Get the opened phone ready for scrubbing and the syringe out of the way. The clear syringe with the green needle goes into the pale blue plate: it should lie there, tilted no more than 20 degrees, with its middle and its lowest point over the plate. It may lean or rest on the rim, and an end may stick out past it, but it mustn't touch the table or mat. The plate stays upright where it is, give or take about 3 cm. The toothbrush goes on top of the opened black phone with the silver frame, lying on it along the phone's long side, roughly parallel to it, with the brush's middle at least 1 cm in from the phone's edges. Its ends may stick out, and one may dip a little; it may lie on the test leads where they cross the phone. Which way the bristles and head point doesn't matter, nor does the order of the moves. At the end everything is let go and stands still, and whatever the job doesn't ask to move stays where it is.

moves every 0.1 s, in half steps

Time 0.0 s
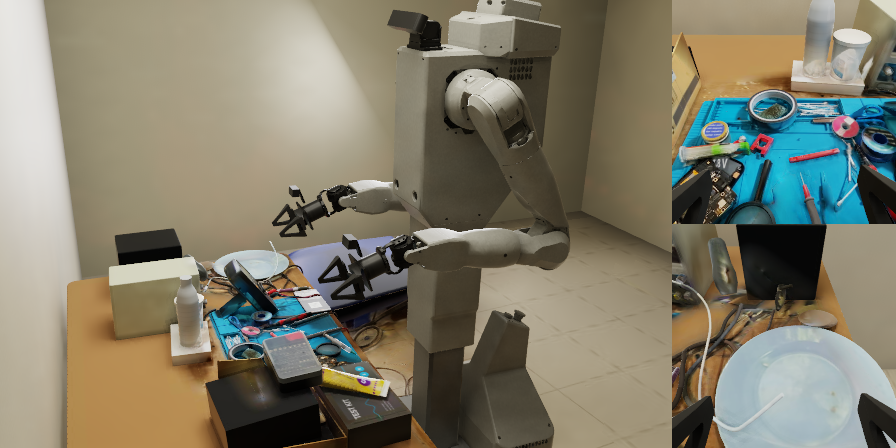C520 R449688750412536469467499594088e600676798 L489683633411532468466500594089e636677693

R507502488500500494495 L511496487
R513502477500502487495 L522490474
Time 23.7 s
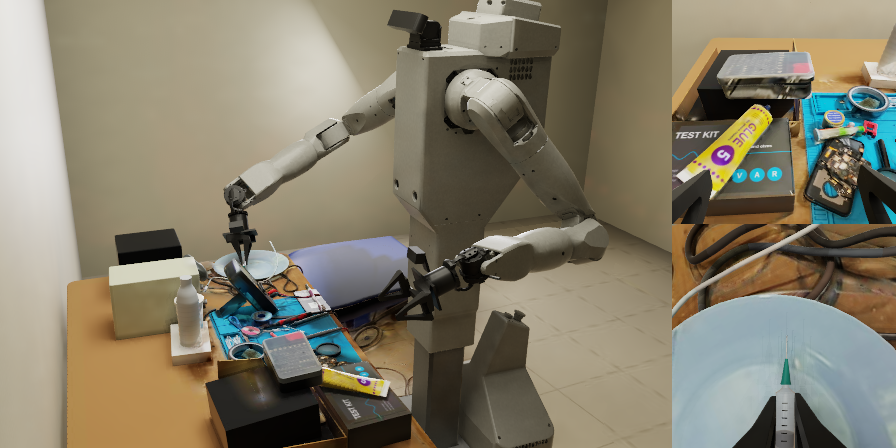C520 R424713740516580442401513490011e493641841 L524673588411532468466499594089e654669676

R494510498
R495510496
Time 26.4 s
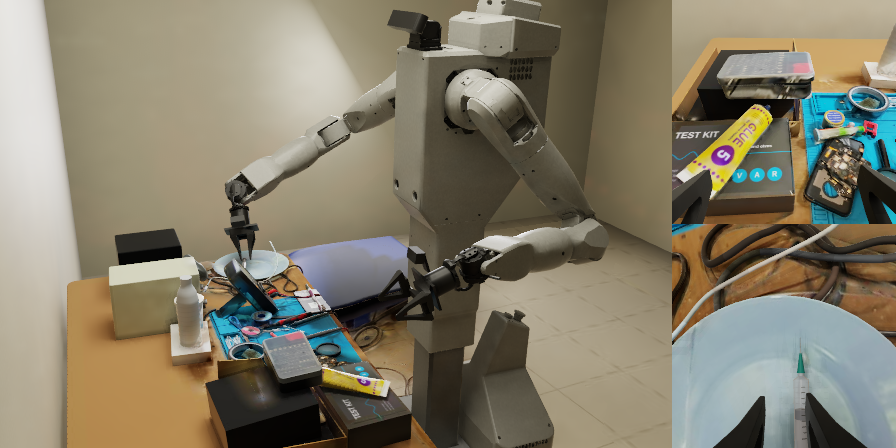C520 R426709741517580442401514490024e494639844 L524673588411532468466499594089e654669676

R483408564
R492436550
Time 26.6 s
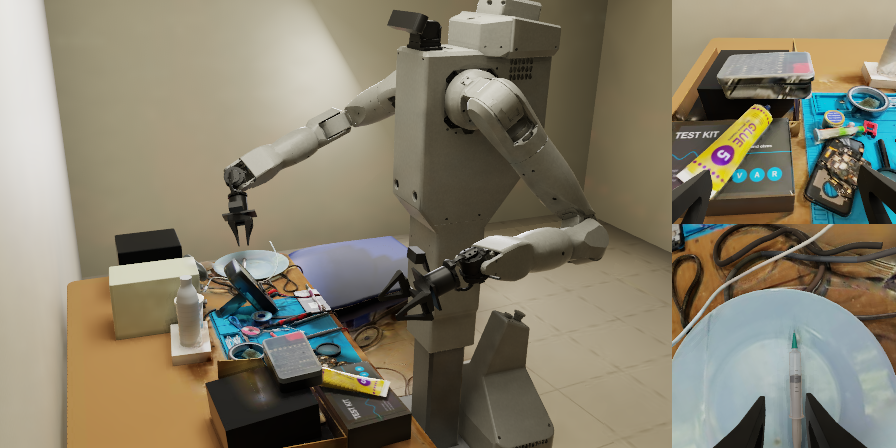C520 R423698749515580442401512491024e495632850 L524673588411532468466499594089e654669676

R495454537
R499476515
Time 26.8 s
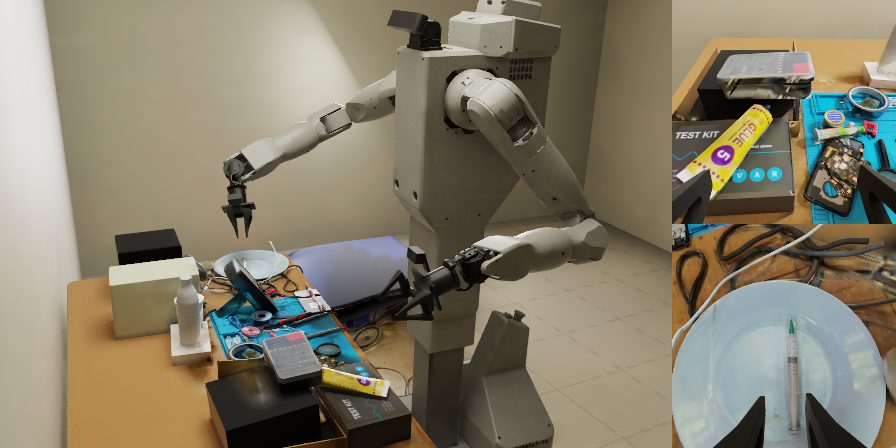C520 R422695752515580442401512491024e495629852 L524673588411532468466499594089e654669676

R504490501
R501496498
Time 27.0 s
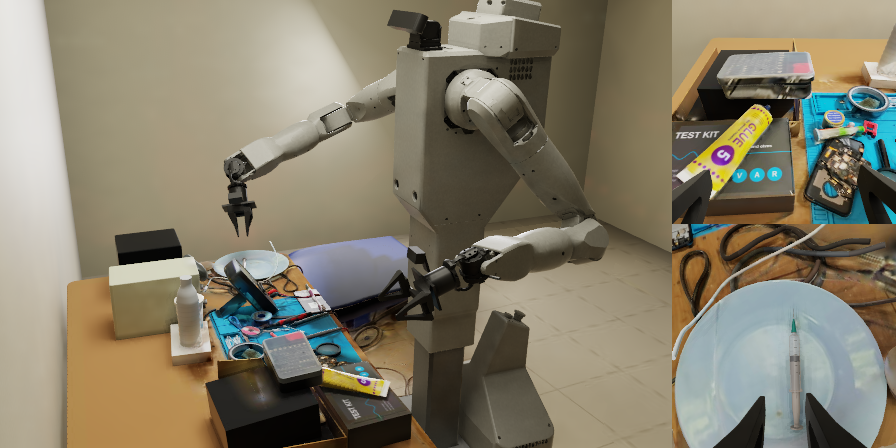C520 R423694753515580442401512491024e495629853 L524673588411532468466499594089e654669676

R501496498
hold
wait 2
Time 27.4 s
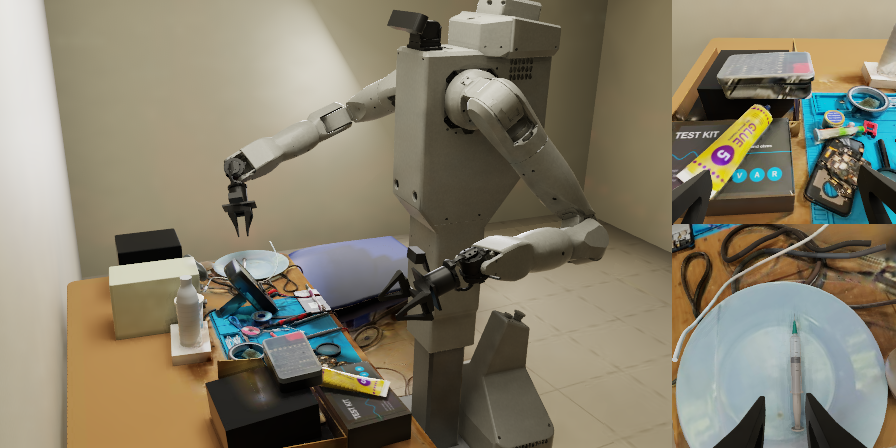C520 R423694752515580442401512491024e495629853 L524673588411532468466499594089e654669676

hold
hold
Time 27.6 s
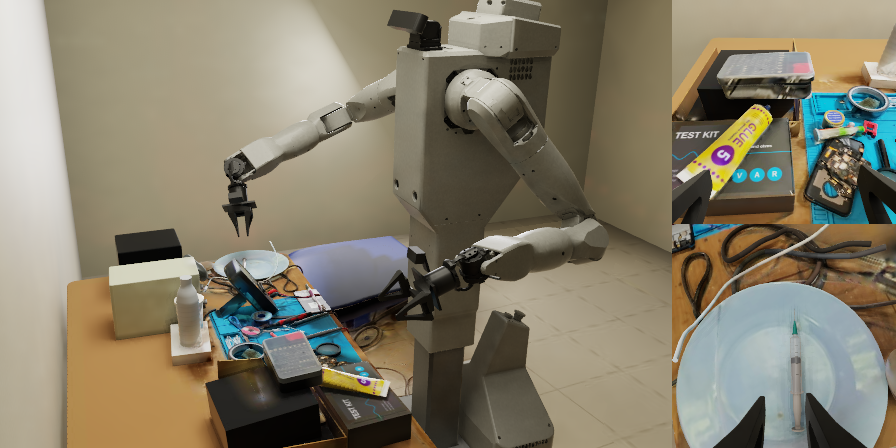C520 R423694752515580442401512491024e495629853 L524673588411532468466499594089e654669676

hold
hold
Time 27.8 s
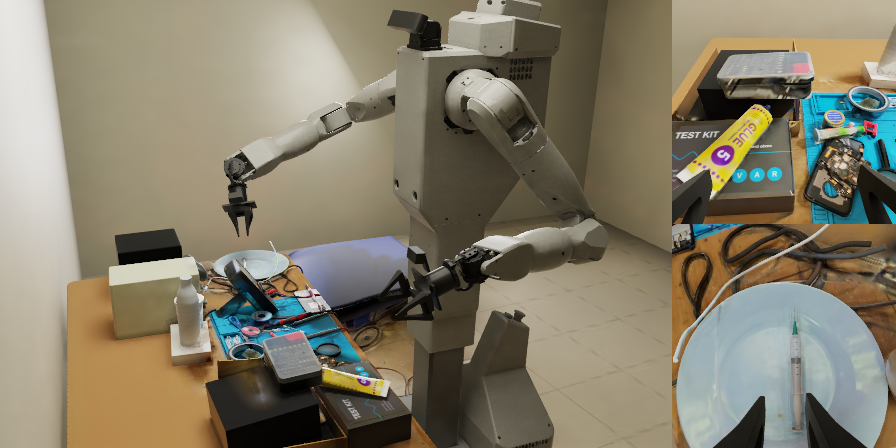C520 R423694752515580442401512491024e495629853 L524673588411532468466499594089e654669676

hold
hold
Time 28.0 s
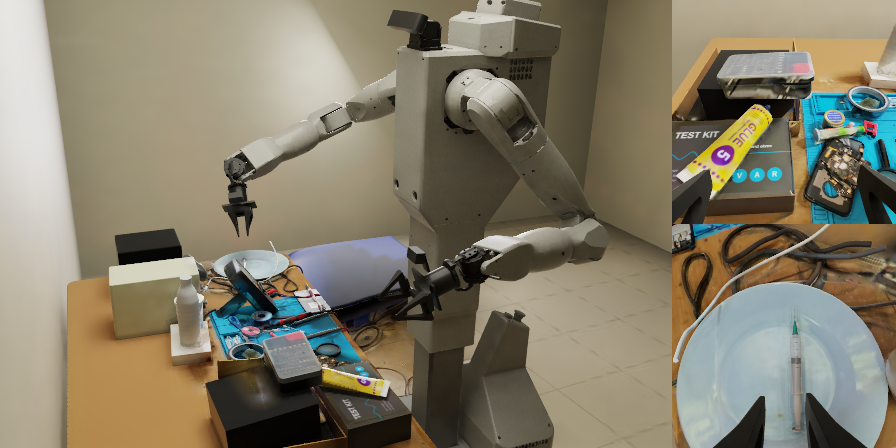C520 R423694752515580442401512491024e495629853 L524673588411532468466499594089e654669676

hold
hold
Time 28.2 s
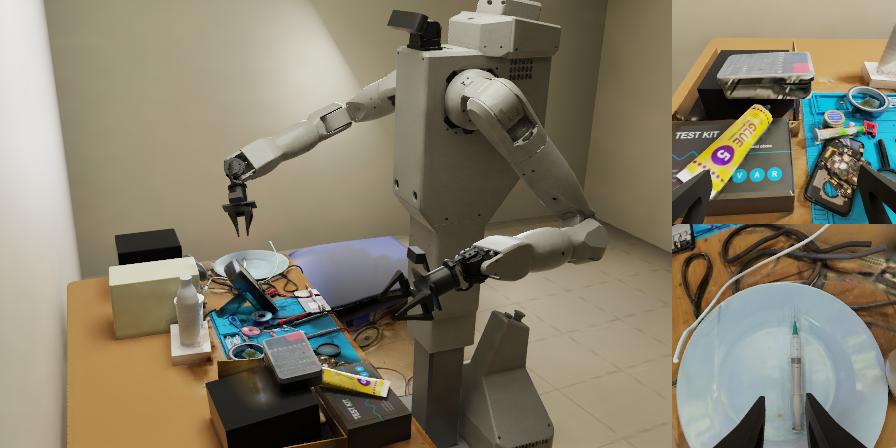C520 R423694752515580442401512491024e495629853 L524673588411532468466499594089e654669676

hold
hold
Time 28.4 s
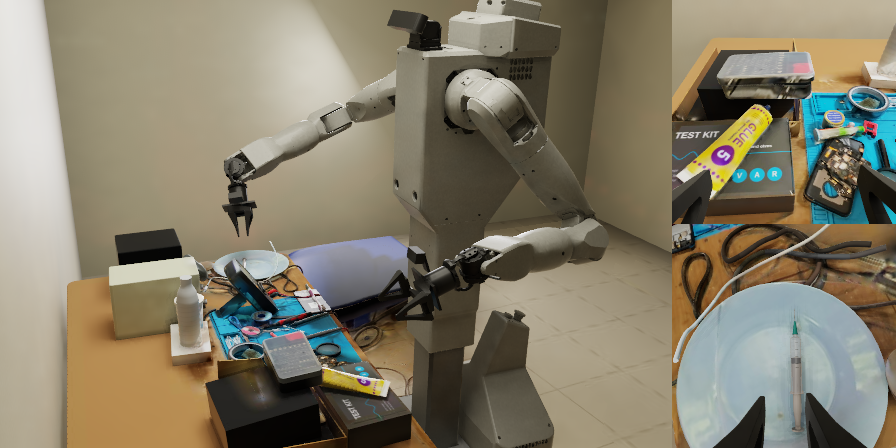C520 R423694752515580442401512491024e495629853 L524673588411532468466499594089e654669676

done
